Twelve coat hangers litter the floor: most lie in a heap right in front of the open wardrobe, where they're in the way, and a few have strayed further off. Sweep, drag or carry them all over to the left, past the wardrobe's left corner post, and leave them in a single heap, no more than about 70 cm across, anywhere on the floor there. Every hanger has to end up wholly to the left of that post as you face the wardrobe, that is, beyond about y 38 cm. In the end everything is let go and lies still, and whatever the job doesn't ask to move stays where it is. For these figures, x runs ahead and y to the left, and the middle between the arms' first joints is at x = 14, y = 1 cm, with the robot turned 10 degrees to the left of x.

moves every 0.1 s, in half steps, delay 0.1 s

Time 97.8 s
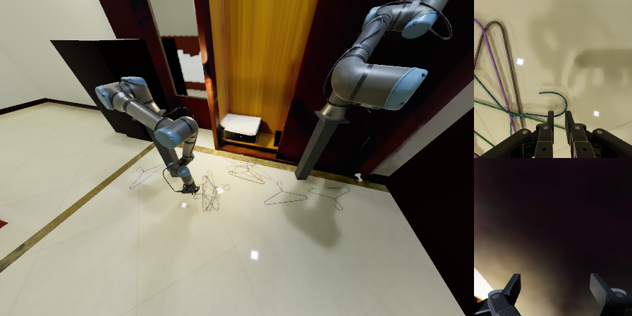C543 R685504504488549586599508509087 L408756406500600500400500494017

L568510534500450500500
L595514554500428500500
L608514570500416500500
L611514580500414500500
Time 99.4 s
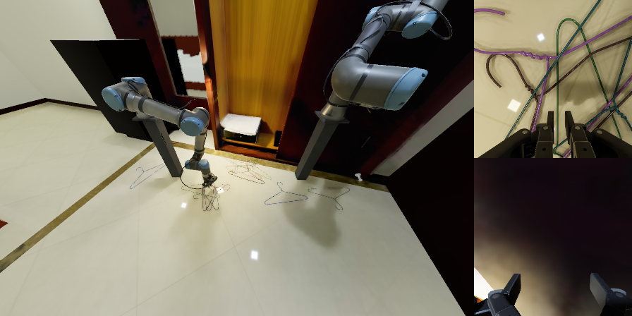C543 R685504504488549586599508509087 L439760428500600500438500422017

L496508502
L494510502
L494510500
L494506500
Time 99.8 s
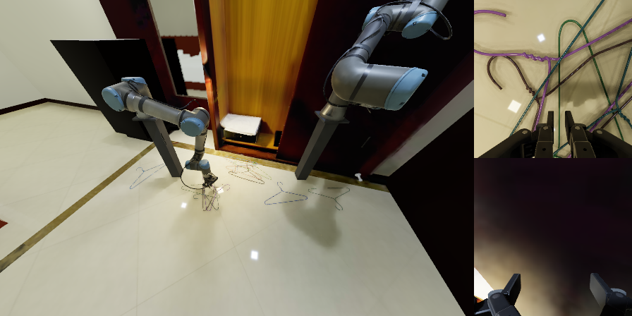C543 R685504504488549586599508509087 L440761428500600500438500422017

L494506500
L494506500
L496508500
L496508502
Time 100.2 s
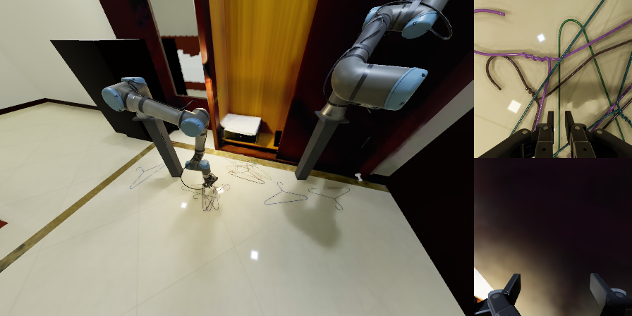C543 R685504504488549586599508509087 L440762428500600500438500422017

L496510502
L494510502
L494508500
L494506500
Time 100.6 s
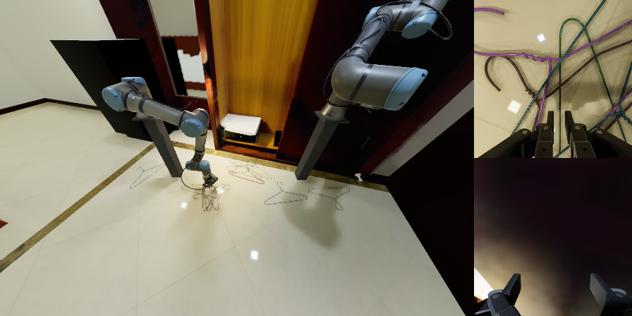C543 R685504504488549586599508509087 L440763428500600500438500422017

L496506500
L494508500
L494510502
L494510502
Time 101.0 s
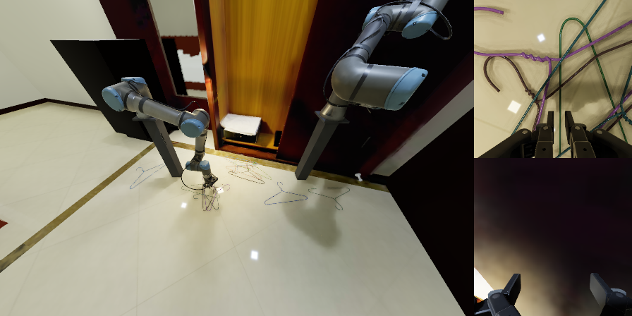C543 R685504504488549586599508509087 L440763428500600500438500422017

L496510502
L494506500
L494506500
L494506500
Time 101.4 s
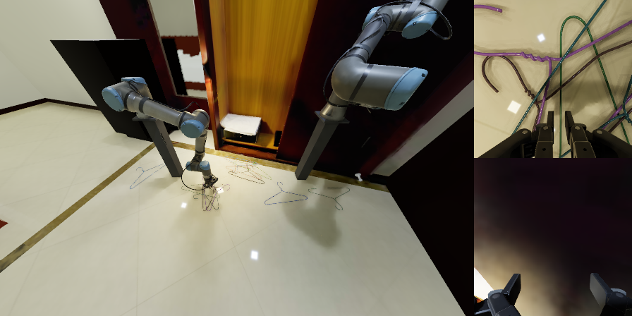C543 R685504504488549586599508509087 L440764428500600500438500422017

L494508500
L494510500
L494510500
L494508500
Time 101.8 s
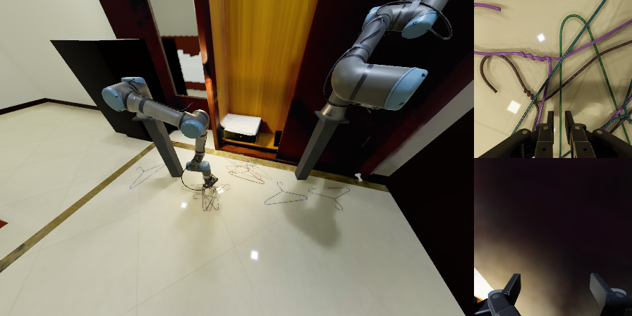C543 R685504504488549586599508509087 L440765428500600500438500422017

L494508500
L494508500
L494508500
L494506500
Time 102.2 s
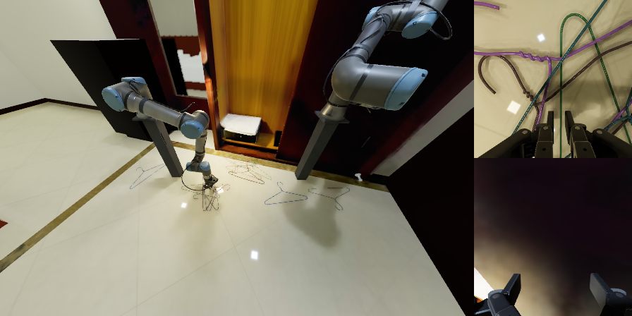C543 R685504504488549586599508509087 L440766428500600500438500422017

L494506500
L494506500
L494506500
L494504500
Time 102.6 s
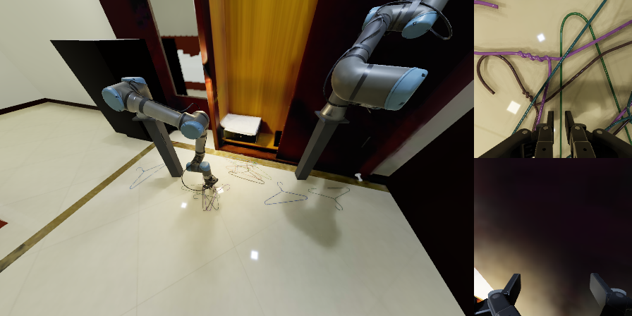C543 R685504504488549586599508509087 L440767428500600500438500422017

L496504500
hold
hold
hold
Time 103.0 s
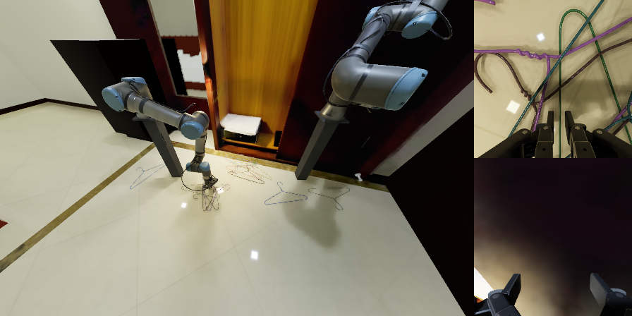C543 R685504504488549586599508509087 L439767428500600500438500422017

hold
L500502500
hold
hold
L500502500
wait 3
L500502500
hold
hold
L500502500
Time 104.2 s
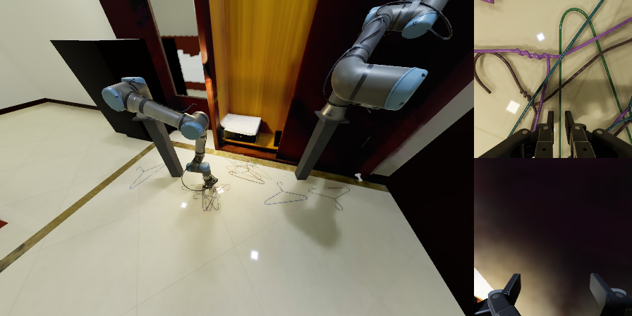C543 R685504504488549586599508509087 L439768428500600500438500422017

hold
hold
L500502500
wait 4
L500498500
L498496500
L498494500
L502494500
L506496500
L506498500
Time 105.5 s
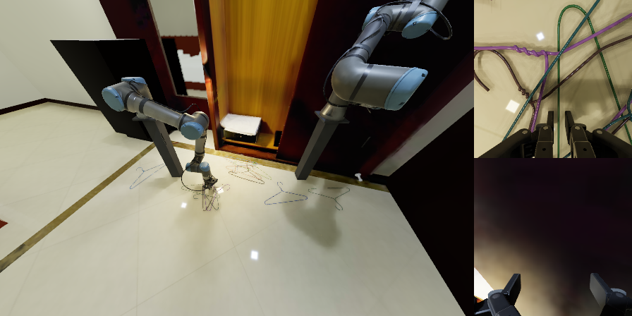C543 R685504504488549586599508509087 L438768428499600500438500422017

L506498500
L506500500
L506502500
L504504500
hold
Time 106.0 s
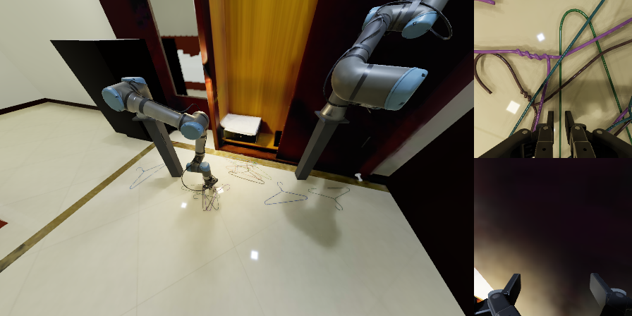C543 R685504504488549586599508509087 L440768428500600500438500422017

L496502500
L494502500
L494502500
L494502500
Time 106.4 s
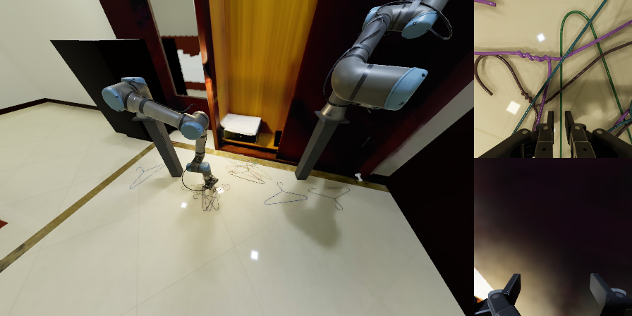C543 R685504504488549586599508509087 L440768428500600500438500422017

L496502500
hold
hold
hold
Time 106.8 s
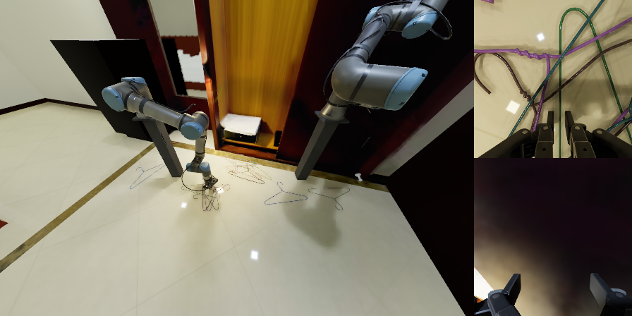C543 R685504504488549586599508509087 L439768428500600500438500422017

hold
L500500500500500500482
L500500500500500500482
L500500500500500500483
hold
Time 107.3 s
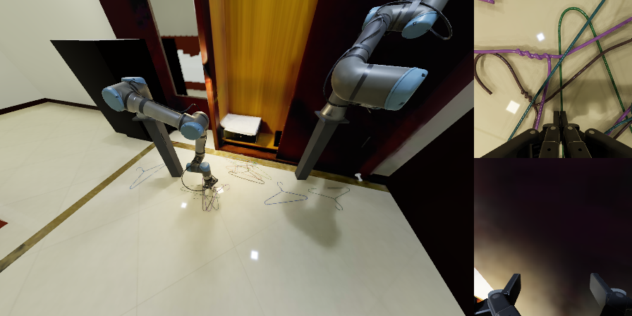C543 R685504504488549586599508509087 L439768428500600500438500422003

hold
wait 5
L498486496
L496472492
L493460484
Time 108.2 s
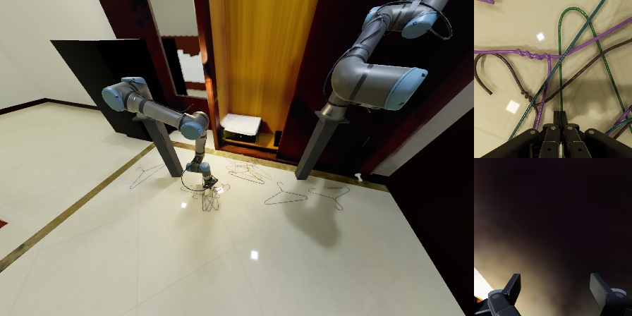C543 R685504504488549586599508509087 L438767428499600500438500422003

L495462480
L497476484
L502488494
L506496500
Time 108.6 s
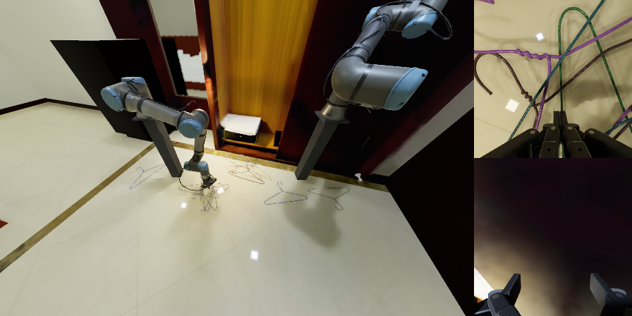C543 R685504504488549586599508509087 L437762425499600500438500422003

L506496500
L506496500
L506498500
L504498500
hold
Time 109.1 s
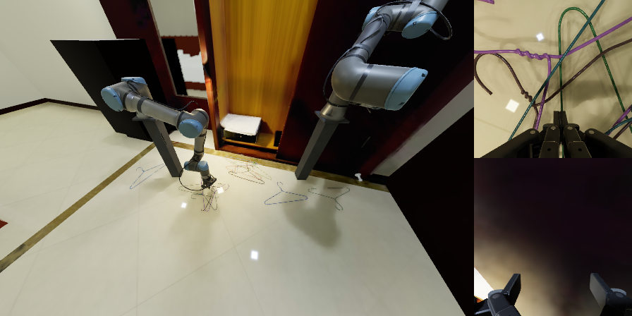C543 R685504504488549586599508509087 L437762425500600500438500422003

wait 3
L500500494
L495502476500506500497
L485504449500516500497
L473506417500526500497
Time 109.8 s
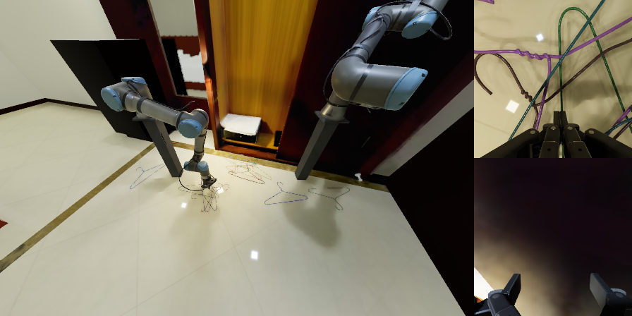C543 R685504504488549586599508509087 L437762423500600500436500423003

L458508392500532500497
L442508371500538500497
L423508354500544500497
L400508342500550500497
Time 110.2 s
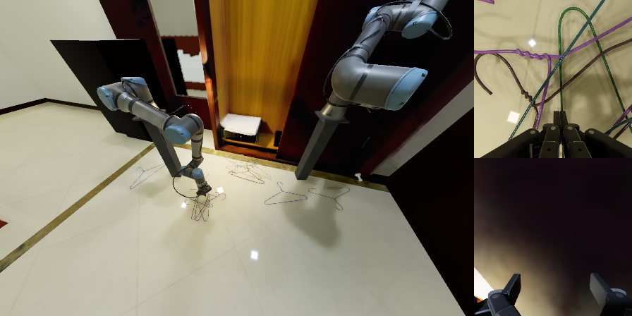C543 R685504504488549586599508509087 L429763404500600500422500437003

L378508331500554500497
L354508330500558500497
L330506334500560500497
L304506343500562500497
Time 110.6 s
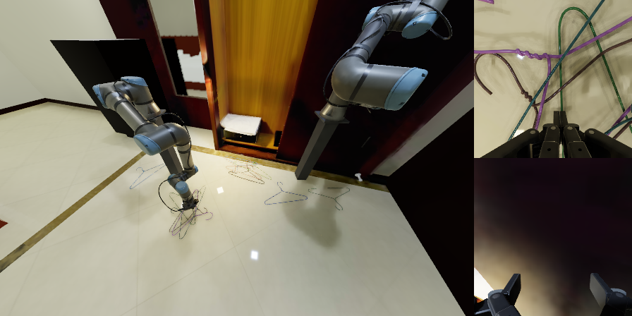C543 R685504504488549586599508509087 L411764378500600500407500463003

L281504359500562500497
L264502378500562500497
L252500403500560500497
L249500425500558500497
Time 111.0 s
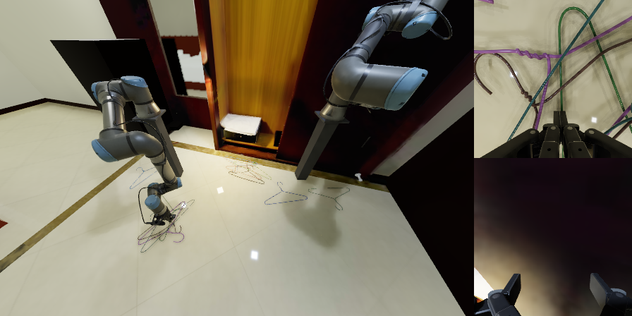C543 R685504504488549586599508509087 L368765350500600500400500505003

L249498449500556500497
L256498472500554500497
L271496496500550500497
L292496508500544500497
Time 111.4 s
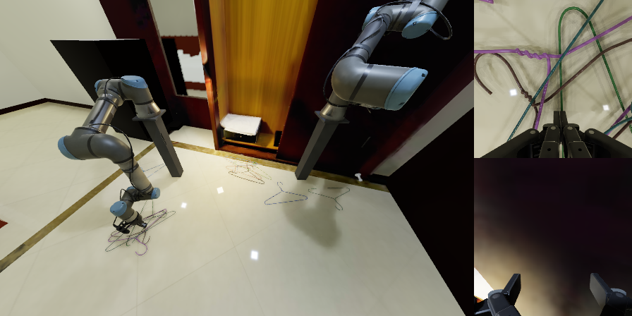C543 R685504504488549586599508509087 L324765341500600500408500539003

L321496519500538500497
L353496521500530500497
L391498523500522500497
L433498514500514500497
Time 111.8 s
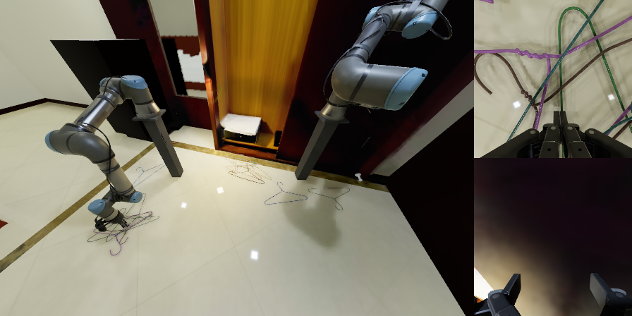C543 R685504504488549586599508509087 L293764344500600500419500559003

L470500506
L492500502
hold
hold
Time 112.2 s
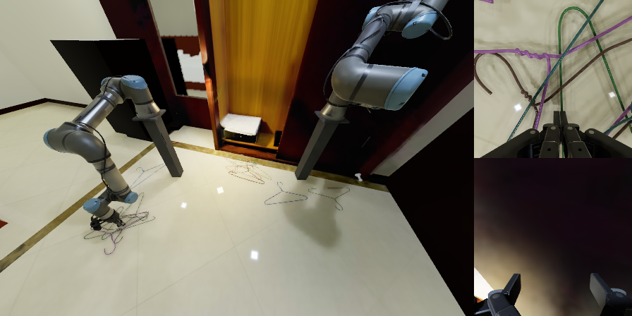C543 R685504504488549586599508509087 L287764345500600500422500562003

hold
hold
L498498500500500500519
L498494500500500500519
L493464512500500500519
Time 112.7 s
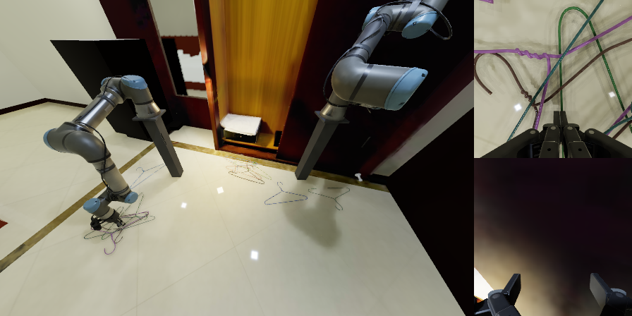C543 R685504504488549586599508509087 L287764345500600500422500562009

L488434527500500500507
L489444523
L494474508
hold
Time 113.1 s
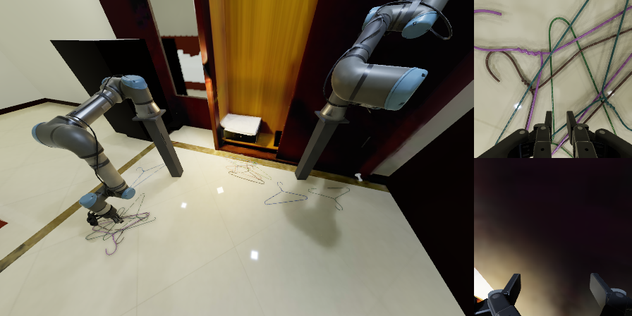C543 R685504504488549586599508509087 L286755348500600500422500563022

L500502504
L500502504
L500502504
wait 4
L491506517
L462514560500498500500
L427522623500496500500
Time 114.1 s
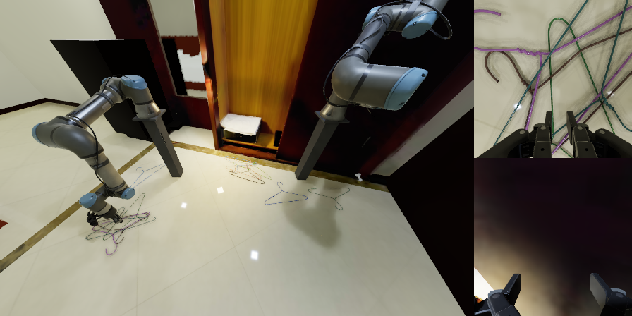C543 R685504504488549586599508509087 L284756350500600500422500562022

L401528688500494500500
L398528738500494500500
L412524772500494500500
L441516786500494500500
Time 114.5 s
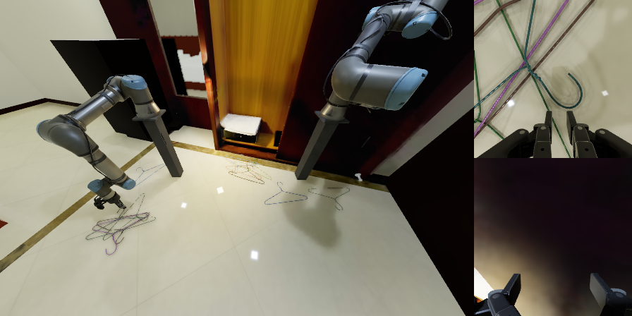C543 R685504504488549586599508509087 L270760378500600500420500560022

L473506780500492500500
L501496756500492500500
L521490715500494500500
L530488663
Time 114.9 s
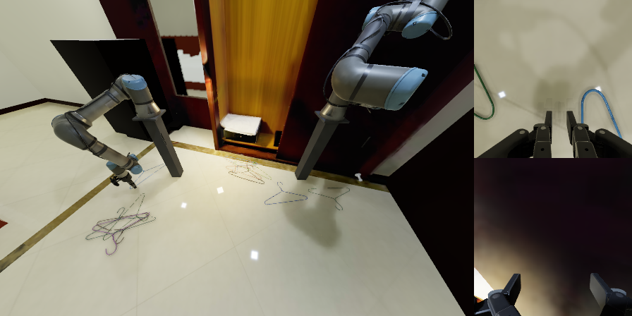C543 R685504504488549586599508509087 L263761428500600500417500556022

L524490601
L513494543
L503498510
hold
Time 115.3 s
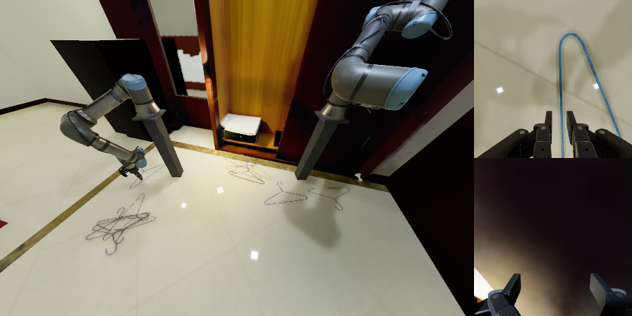C543 R685504504488549586599508509087 L267760450500600500417500555022

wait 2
L496518500500496500500
L492550502500490500500
L492562504500490500500
L496542504500494500500
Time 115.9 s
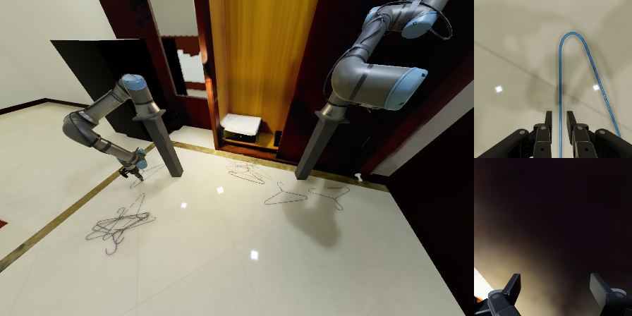C543 R685504504488549586599508509087 L267763450500600500415500553022

L498512502
hold
L494504496
L492504494
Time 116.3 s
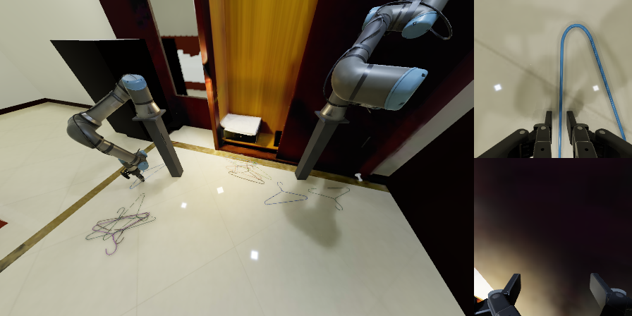C543 R685504504488549586599508509087 L267767451500600500414500551022

L494504496
hold
L492504494
L492504494
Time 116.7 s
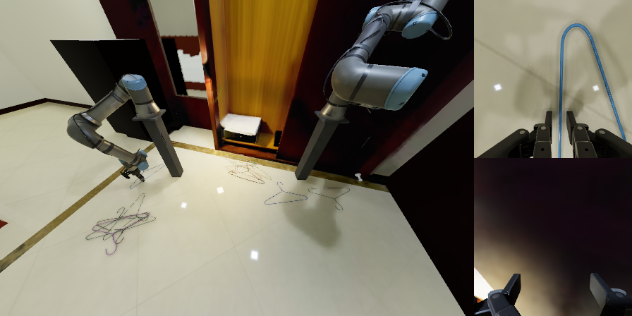C543 R685504504488549586599508509087 L267767451500600500414500551022

L494504496
hold
L494504494
L492504494
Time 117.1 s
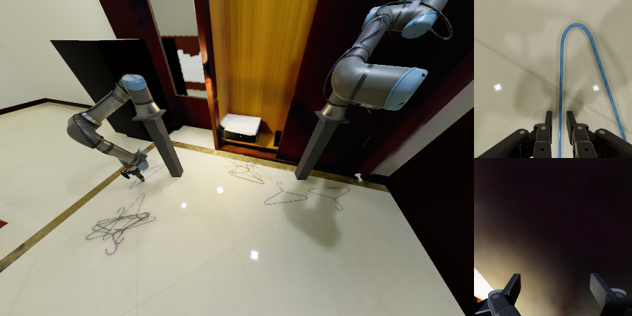C543 R685504504488549586599508509087 L267767451500600500414500551022

L494504494
hold
L492504492
L492504492
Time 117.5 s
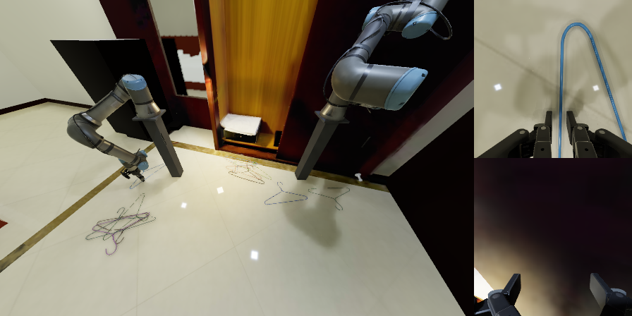C543 R685504504488549586599508509087 L267767452501600500414500551022

L494504494
hold
L492504492
L492504492
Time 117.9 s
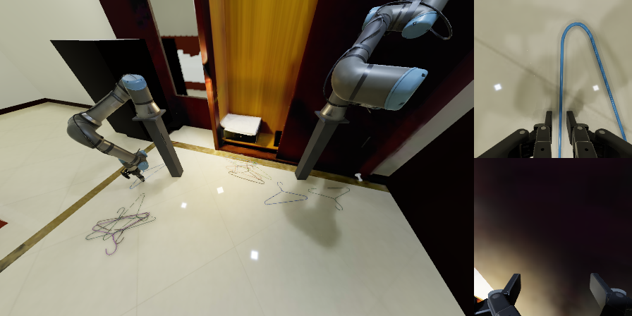C543 R685504504488549586599508509087 L267767452501600500414500551022

L494504494
hold
L492504492
hold
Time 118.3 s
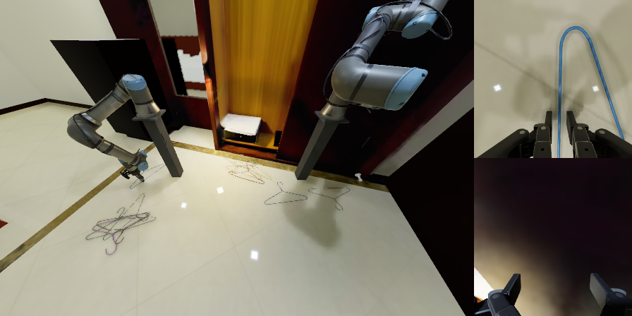C543 R685504504488549586599508509087 L266768451500600500414500551022

L492504492
L492504492
L494504494
hold
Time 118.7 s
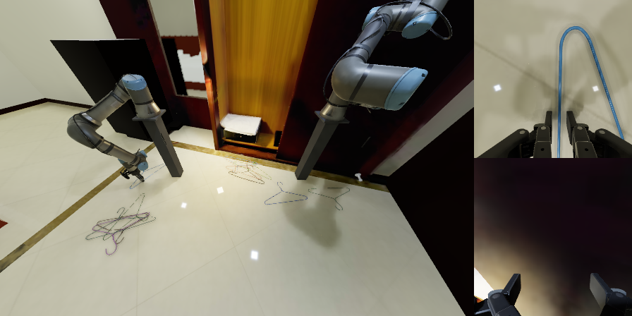C543 R685504504488549586599508509087 L267768451500600500414500551022

L492504492
L492504492
L494504494
L498502498
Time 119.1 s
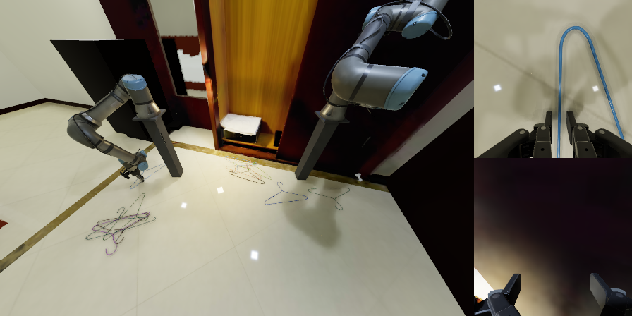C543 R685504504488549586599508509087 L266768451500600500414500551022

L492504492
L494504494
L498502498
L492504492
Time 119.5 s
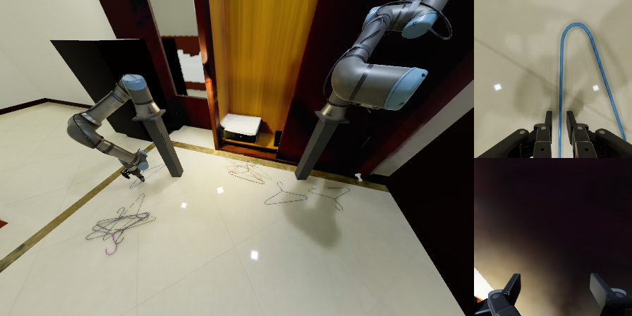C543 R685504504488549586599508509087 L267767452500600500414500551022

L494502494
hold
L494504492
L492504492
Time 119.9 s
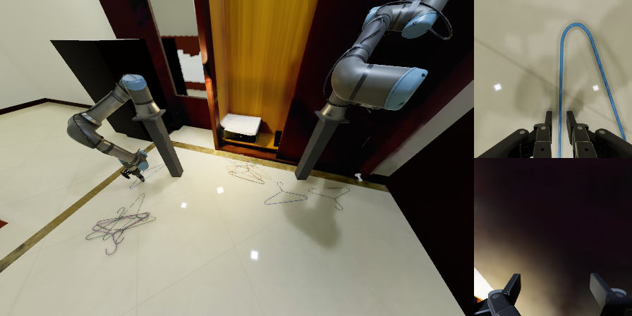C543 R685504504488549586599508509087 L267767452500600500414500551022

L494502494
hold
L496504494
hold
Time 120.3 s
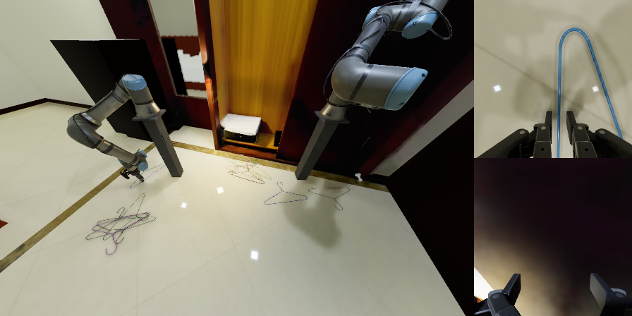C543 R685504504488549586599508509087 L266768451500600500414500551022

hold
hold
L496504494
L496504494
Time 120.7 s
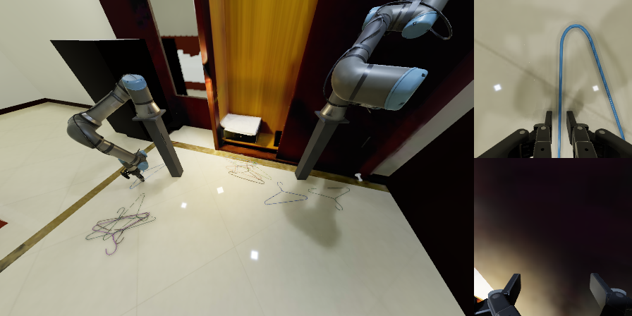C543 R685504504488549586599508509087 L267767451500600500414500551022

L496490494
L496476494
L496458494
L496450496
L496466496
L496484496
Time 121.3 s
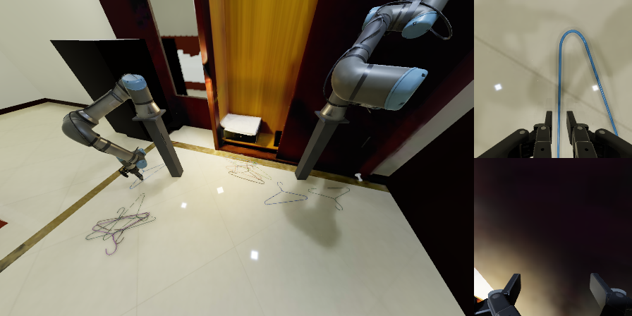C543 R685504504488549586599508509087 L267761451500600500414500551022

L496498496
L496498496
L496498496
L496498496
L498500496
hold
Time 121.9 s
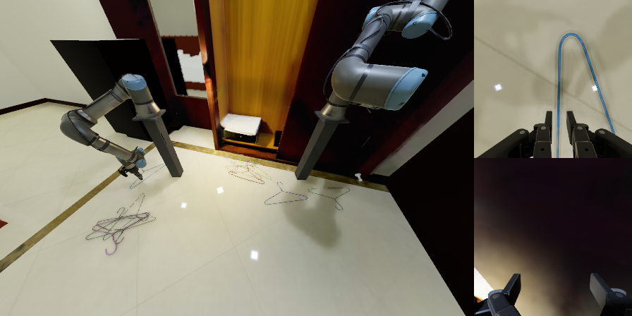C543 R685504504488549586599508509087 L266760451500600500414500551022

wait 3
L496502500500496500500
L482506503500488500500
L466512506500478500500
L448518509500468500500
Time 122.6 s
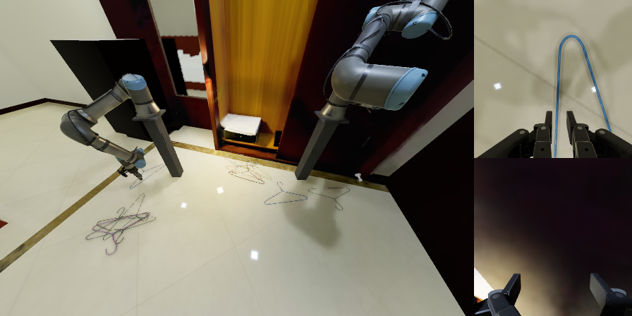C543 R685504504488549586599508509087 L265761451500600500412500547022

L439520512500462500500
L435520514500460500500
L437516516500464500500
L447512515500470502500
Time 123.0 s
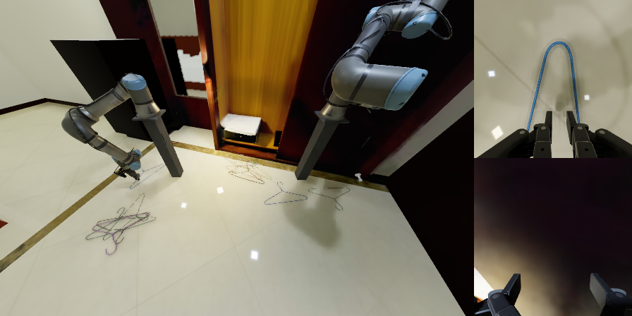C543 R685504504488549586599508509087 L254764453501600500403501526022

L465506512500480502500
L484502505500490500500
L496502504
hold
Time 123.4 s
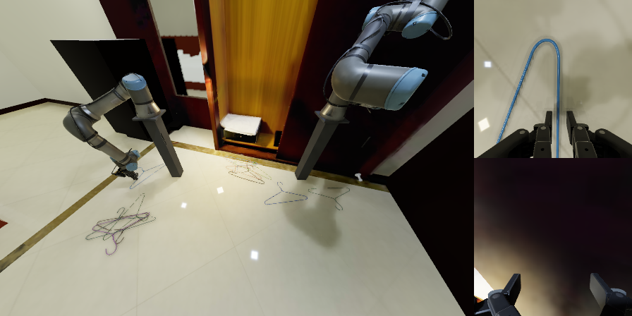C543 R685504504488549586599508509087 L249765454500600500401500515022

hold
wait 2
L500502500
L500504500
L500506500
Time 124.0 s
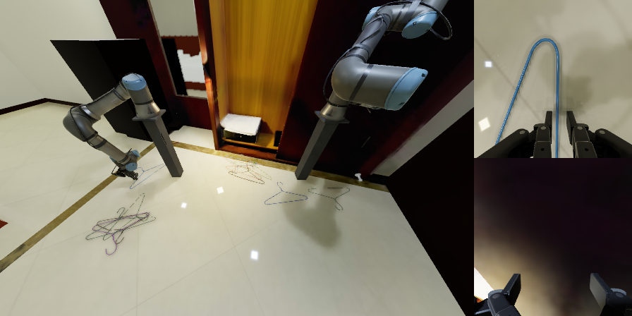C543 R685504504488549586599508509087 L249766454501600500401501515022

L504506502
L504506502
L504506502
L504506502
